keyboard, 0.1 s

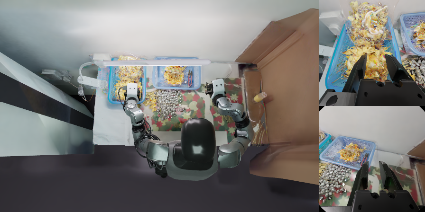R 254 946 331, -19 51 84, 98 1 22, 22. L -142 1026 330, -4 60 80, 99 10 -3, 41. Camera 1129, 0 98 22, 100 0 0

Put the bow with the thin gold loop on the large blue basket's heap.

R> x1 L> d25 f6 s5 k1 e7 j2
